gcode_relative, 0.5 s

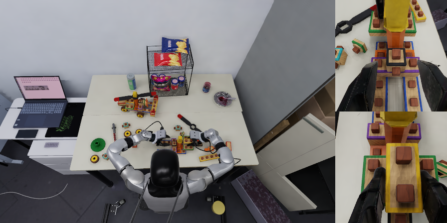R 287 -151 93, 1 71 -71, 100 1 3, 31. L 281 -20 117, 2 -86 -51, -100 -2 -1, 45. Camera -157 8 1169, 53 -2 -85, -1 -100 2

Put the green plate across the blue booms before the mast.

T1 G91 G1 X-3.6 Y-0.5 Z-3.6 A-0.3 B0.2 C1.1 S0.0
T2 G91 G1 X0.0 Y0.0 Z0.0 A0.0 B0.0 C0.0 S45.3
